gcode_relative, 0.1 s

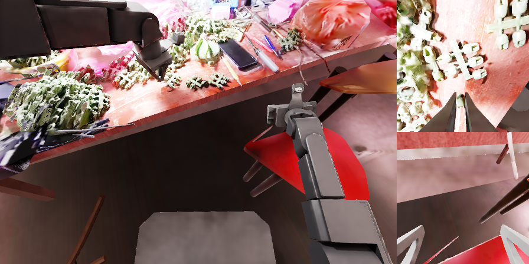R 608 -289 -80, 84 -12 -53, -4 -98 17, 99. L 637 144 37, 4 -4 -100, -77 -63 0, 11. Base. Camera 217 27 428, 49 0 -87, -1 -100 0

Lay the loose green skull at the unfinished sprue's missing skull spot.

T1 G91 G1 X0.0 Y0.0 Z0.0 A0.0 B0.0 C0.0 S99.3
T2 G91 G1 X0.3 Y-0.5 Z-1.0 A-0.2 B-0.1 C-0.3 S6.6
